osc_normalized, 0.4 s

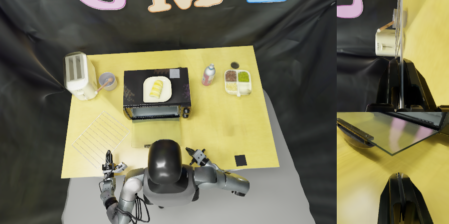R 153 -102 38, 66 70 -28, 72 -69 0, 0. L 138 315 94, 99 10 -8, -7 -7 -99, 4. Camera -22 -5 1149, 34 0 -94, -2 -100 -1

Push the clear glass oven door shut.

[-0.014, 0.099, -0.040, 0.000, 0.000, 0.000, 1.00, 0.111, 0.092, -0.041, -0.026, 0.008, 0.088, 1.00]
